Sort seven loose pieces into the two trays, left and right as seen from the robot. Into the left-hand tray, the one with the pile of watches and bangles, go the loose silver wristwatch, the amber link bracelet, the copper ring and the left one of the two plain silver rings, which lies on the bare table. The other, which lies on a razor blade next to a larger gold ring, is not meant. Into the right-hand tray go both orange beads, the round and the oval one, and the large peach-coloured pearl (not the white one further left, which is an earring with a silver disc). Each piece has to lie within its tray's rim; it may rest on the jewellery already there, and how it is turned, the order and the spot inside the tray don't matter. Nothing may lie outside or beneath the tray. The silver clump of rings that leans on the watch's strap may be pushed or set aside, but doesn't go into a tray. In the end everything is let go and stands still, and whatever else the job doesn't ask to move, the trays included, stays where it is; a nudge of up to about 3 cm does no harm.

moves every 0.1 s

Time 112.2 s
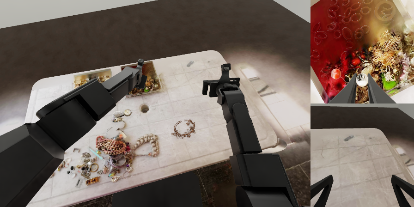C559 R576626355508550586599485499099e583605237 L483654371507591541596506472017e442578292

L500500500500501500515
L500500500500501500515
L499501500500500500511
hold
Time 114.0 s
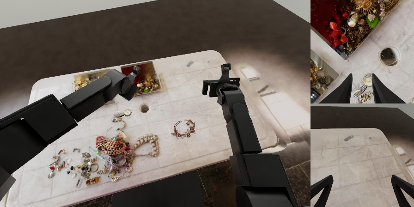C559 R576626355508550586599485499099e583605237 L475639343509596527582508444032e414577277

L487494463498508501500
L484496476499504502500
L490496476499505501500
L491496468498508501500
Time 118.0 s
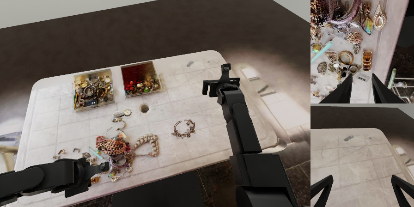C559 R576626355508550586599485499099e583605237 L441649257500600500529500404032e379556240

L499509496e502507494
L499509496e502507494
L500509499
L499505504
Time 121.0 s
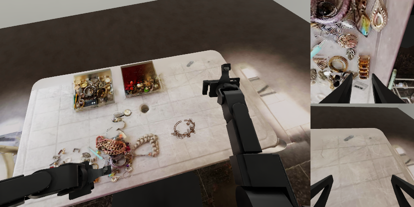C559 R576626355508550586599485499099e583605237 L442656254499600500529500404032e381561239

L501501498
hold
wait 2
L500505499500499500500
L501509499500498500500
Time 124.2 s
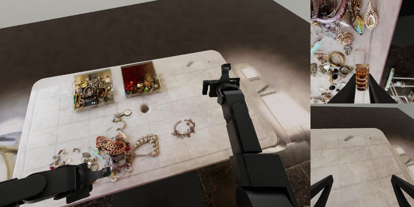C559 R576626355508550586599485499099e583605237 L442651252499600499530499405020e379559238

L502495505
L502494505
L502494505
L502495505
L502494505
L502495505
L502495505
L502494505
L502494505
L502495505
L500488519502497499500
L497482532504494498500
L495478545508493498500
L494482532506495499500
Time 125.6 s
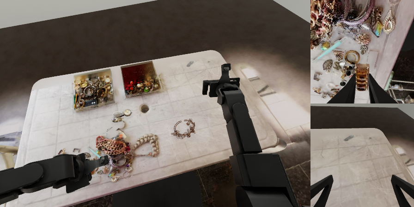C559 R576626355508550586599485499099e583605237 L441647261500600502537502407020e378556239

L496485530505495499500
L497486534504494499500
L493484547507493499500
L494488535506495500500
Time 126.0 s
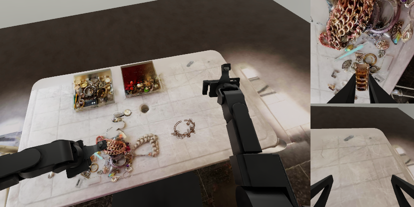C559 R576626355508550586599485499099e583605237 L440643272501600506544505410020e378555241

L492494532505494501500
L493495536504493500500
L490493547506491499500
L494494536505494499500
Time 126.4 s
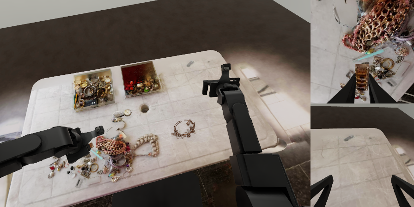C559 R576626355508550586599485499099e583605237 L437642282500599510551509414020e378554243

L494497532504495500500
L495498536505493499500
L494497547507492499500e507510507
L494497533504494500500
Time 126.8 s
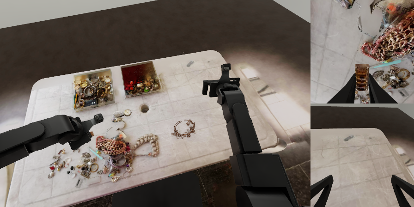C559 R576626355508550586599485499099e583605237 L435642294500599515557513419020e380556246

L494498532504494500500
L493497537504493499500
L492496546506491499500
L493495534505494499500
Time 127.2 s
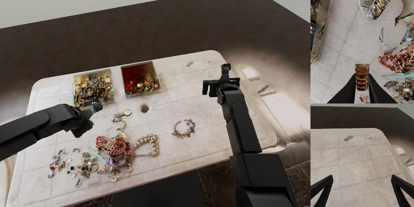C559 R576626355508550586599485499099e583605237 L432643306498598519564516425020e382559249

L493497531504494499500
L492497536504493499500
L493496547506492499500
L495495534505494499500
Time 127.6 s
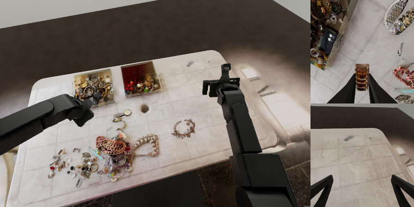C559 R576626355508550586599485499099e583605237 L430644319497597524570519431020e386562254

L493497531504494499500
L491497536504493499500
L492495546505491499500
L495494533504494499500
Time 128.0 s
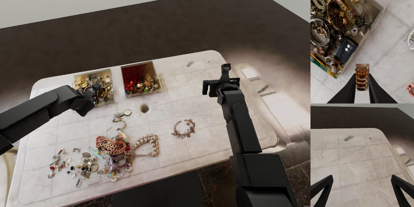C559 R576626355508550586599485499099e583605237 L428644330495596528575522438020e389565259

L494496530504494499500e510507509
L491497535505493499500e512508512
L492497543505491498500
L494495531504494499500
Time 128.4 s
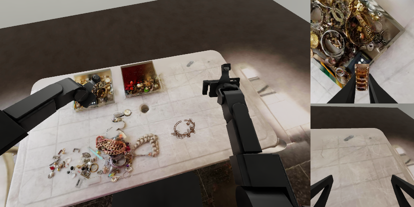C559 R576626355508550586599485499099e583605237 L426645341494595531580523445020e394567264

L491496532504493500500
L490501535505493500500
L492502541505492499500
L494499530503493499500
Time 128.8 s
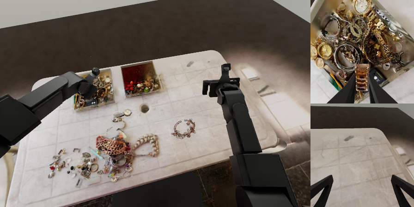C559 R576626355508550586599485499099e583605237 L424647353492593535585525453020e400569270

L491502523503494500500
L491506520503495500500
L493506519503495499500
L497503517503496499500
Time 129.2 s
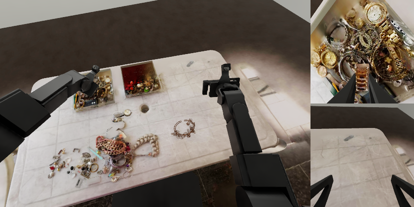C559 R576626355508550586599485499099e583605237 L422650359491592538587526458020e404570275

L495502514502496500500
L495500513502497500500
L496499512502497500500
L497499511
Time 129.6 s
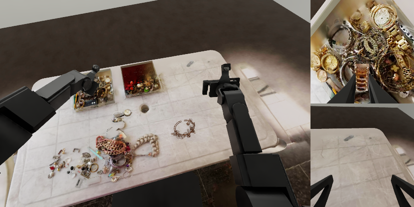C559 R576626355508550586599485499099e583605237 L421653362489592539588527462020e407571278

L498499511502498500500
L498499512502498500500
L499497509
L499497505
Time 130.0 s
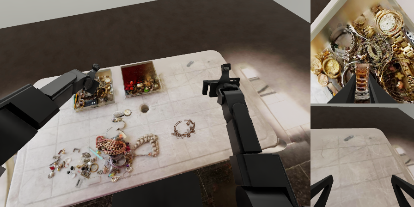C559 R576626355508550586599485499099e583605237 L421653364488591539589527464020e409571280

L499497503
L499497503
L499497503
L499497503
L499497504
L499497503
L500497502
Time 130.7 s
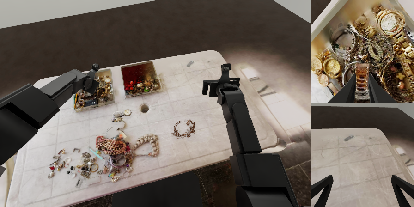C559 R576626355508550586599485499099e583605237 L420653364488591540589527464020e409570280

L500497502
L500497503
L500497502
L500497502
L500497502
L500497502
L500497502
L500497502
L500497502500500499534
L500498502500500499533
L500497503501499500522
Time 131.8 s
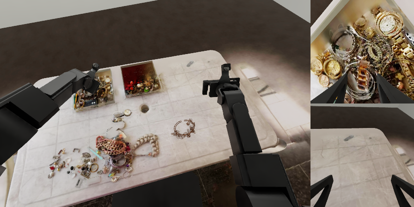C559 R576626355508550586599485499099e583605237 L420653365488591540589527463050e409570280

L499499501
hold
hold
hold
L507478493496507498500
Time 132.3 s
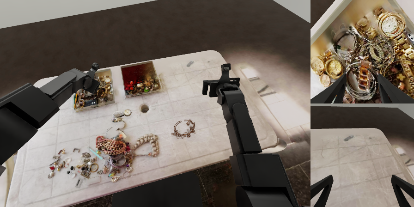C559 R576626355508550586599485499099e583605237 L421652364489592538589526462052e408570279

L512456485493513497500
L519455487497514497500
L522470486499512498500
L535484481497512497500
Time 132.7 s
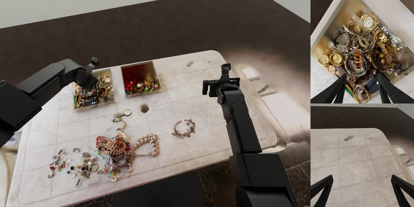C559 R576626355508550586599485499099e583605237 L427639358496595532582521448052e401565275

L533491485497510497500
L528496483497508498500
L529499479496508498500
L536500474495511498500
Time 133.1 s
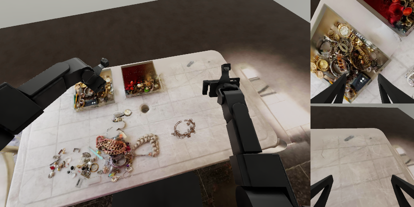C559 R576626355508550586599485499099e583605237 L439636353503596528577516438052e401566274

L526501479496509499500
L527500481497508498500
L531499478495509498500
L537500473494511498500
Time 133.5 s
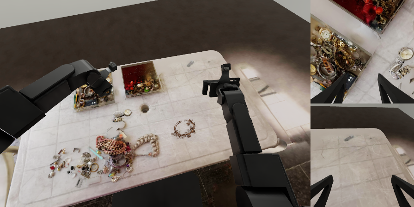C559 R576626355508550586599485499099e583605237 L446635348506597523572512431052e401567274

L528500480497508499500e506510497
L532500480497509498500e507511497
L536499478496509497500
L539496478496510497500
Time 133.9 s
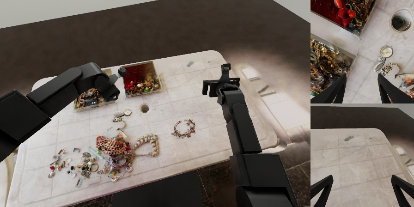C559 R576626355508550586599485499099e583605237 L456635340509598517564508424052e403570273

L530497482497508497500
L529508480496508498500
L528517477495509499500
L530519477495509498500
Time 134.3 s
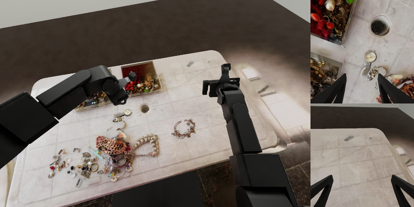C559 R576626355508550586599485499099e583605237 L468636334514598512555502416052e406572275

L518523485496505499500
L503525494e506502504
L494526496e504501503
L494522496498500502500
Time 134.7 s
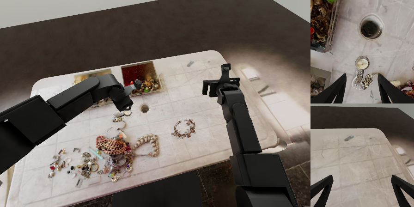C559 R576626355508550586599485499099e583605237 L471643332515598510553500415052e409574276

L497517499
L499515497
L500513496
L499513496
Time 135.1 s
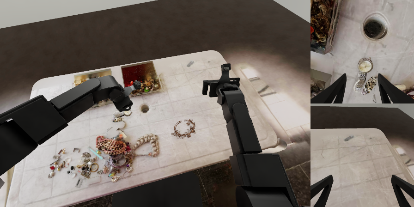C559 R576626355508550586599485499099e583605237 L471647333515598510553501415052e410575276

L499514495
L499514495
L500512494
L500509494
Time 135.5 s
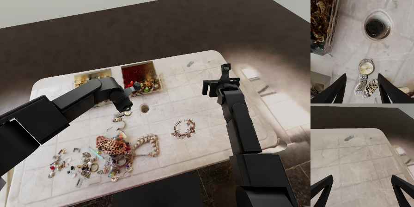C559 R576626355508550586599485499099e583605237 L470649334515598510553501415052e411575276

L501507494
L501507494
L501507494
L500507494
L500507494
L500506494
L500507494
L500506494
L500506494
L500506494
L501506494
L500506494
L500505495
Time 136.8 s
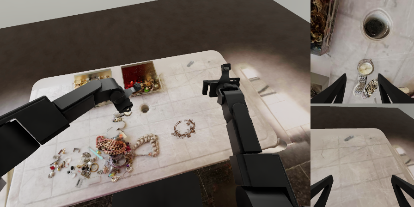C559 R576626355508550586599485499099e583605237 L470650333515598510553501415052e411575276

L500505496
L500504496
L500504496
L500504496
L501504496
L500504496
L501503497
L500503498
L500503498
L501503498
L501502498
L501502498
L500502498
L501502498
L500502498
L500502498
L500502498
L500507497
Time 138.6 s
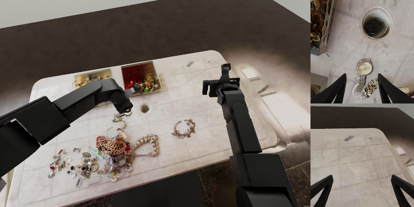C559 R576626355508550586599485499099e583605237 L470650333515598510553500415052e411576276

L500511496
L500514495
L500514495
L500512496
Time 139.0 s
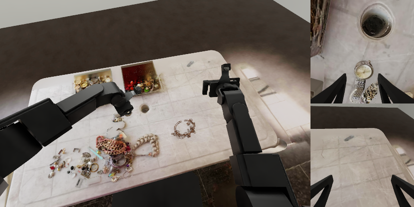C559 R576626355508550586599485499099e583605237 L470654332515598510553500415052e412577276

L499511497
L500510498
L500510498
L500510498
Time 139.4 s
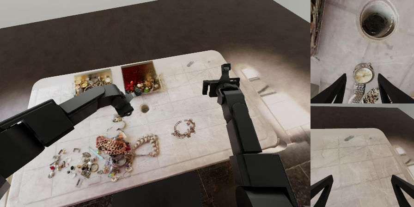C559 R576626355508550586599485499099e583605237 L470657331515598510553500415052e413577276

L500510497
L499507498
L500507498
L500508499
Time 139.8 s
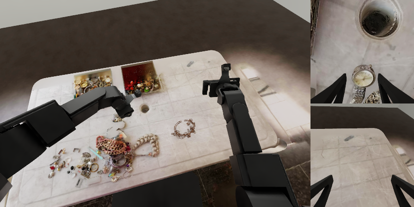C559 R576626355508550586599485499099e583605237 L470660331515598510553500415052e414578276

L501507498
L501504498
L500502498
L500502499
L500502499
L500502499
L500501498
L500501499
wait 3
L501501499499501500495
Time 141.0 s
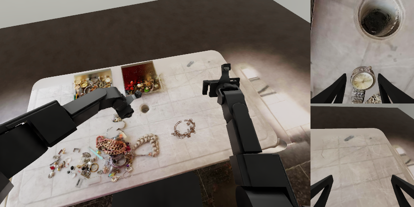C559 R576626355508550586599485499099e583605237 L470661331515599509552500415051e415578276

L501501499499500500495
L500501500500500500491
L501501499500500500491
L501501499500500500491
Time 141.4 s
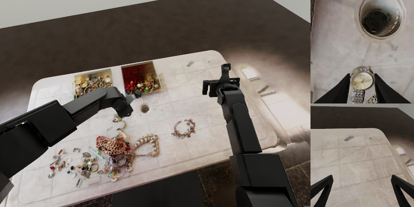C559 R576626355508550586599485499099e583605237 L470661331514599509552500415040e415578276

L502500499500500500491
L501501498500500500495
L502500498500501500495
L502489498499501500495
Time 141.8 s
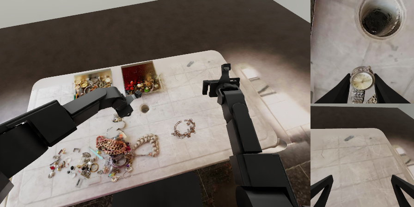C559 R576626355508550586599485499099e583605237 L470661331514599509553500415039e415578276

L502477498500500500506
L503467502
L501462504502501498500
L498473506
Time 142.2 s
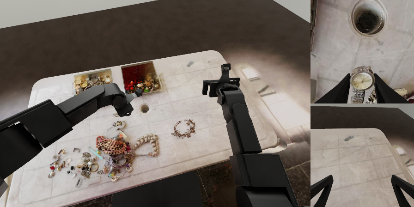C559 R576626355508550586599485499099e583605237 L471654328513599506551498414039e412577275

L500484507503500498500
L501490507502499498500
L500490507
L500491507
L500491507
L500491506
L500491506
L500491507
L500491506
L500491506
L500491506
L500491506
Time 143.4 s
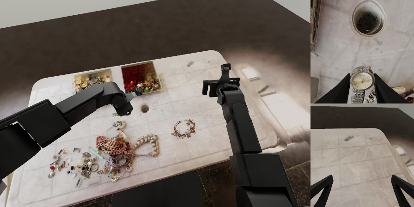C559 R576626355508550586599485499099e583605237 L471652328513599506551498414039e411577275

L489484515503500499500
L477479522504501500500
L467477528506501501500
L475484520504500501500
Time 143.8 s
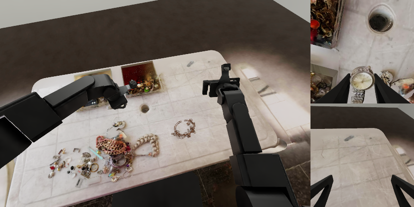C559 R576626355508550586599485499099e583605237 L464645335515598511549503413039e407571277

L475492517503500502500
L472495520503501501500
L463494527504500502500
L465496521503499504500
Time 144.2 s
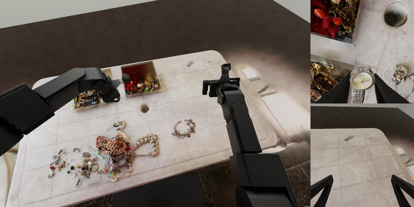C559 R576626355508550586599485499099e583605237 L458642341516597515546506411039e405567278

L467505518502499504500
L471511518503501502500
L465513521502500503500
L472510516
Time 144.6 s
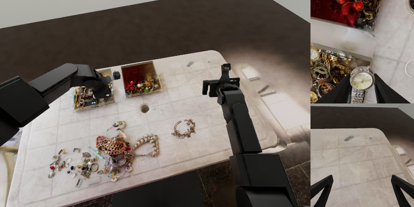C559 R576626355508550586599485499099e583605237 L447644349515597520544511411039e404564280

L476513513501499503500
L485516510
L489516506500501501500
L490513507
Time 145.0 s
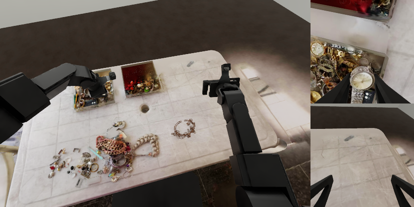C559 R576626355508550586599485499099e583605237 L440649353514597522543514411039e406562283

L489510506500500502500
L490508505
L493507503
L494507504501500501500
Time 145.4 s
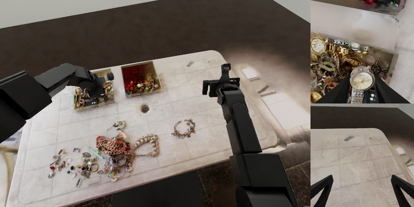C559 R576626355508550586599485499099e583605237 L437651355514596523543515411039e408562285

L494507505
L494507503
L495505503
L497502502
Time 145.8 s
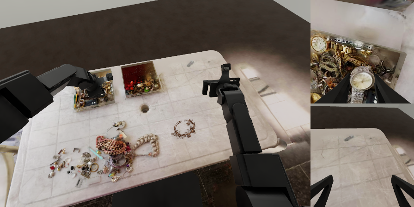C559 R576626355508550586599485499099e583605237 L435653356514596524543516411039e409562286

L499502501
hold
hold
L500501501500501502514
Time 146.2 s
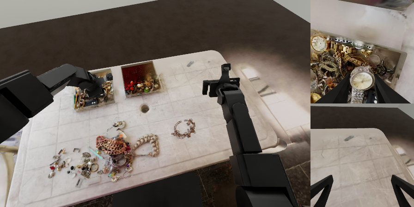C559 R576626355508550586599485499099e583605237 L435653356513596524543516411041e409562286

L499501501500501502509
L501501500500500500505
hold
hold
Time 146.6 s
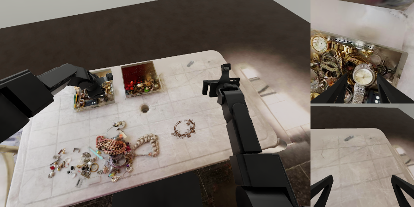C559 R576626355508550586599485499099e583605237 L435653356513596524543516411048e408561286

hold
L499484497
L498467495
L500453497502502499500
L495451497
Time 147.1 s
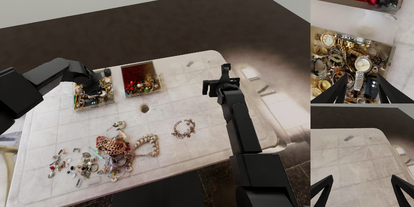C559 R576626355508550586599485499099e583605237 L434642354511597522543515411048e402559283

L499452497502502498500
L503450499503502498500
L502466502503501499500
L502483503503501499500
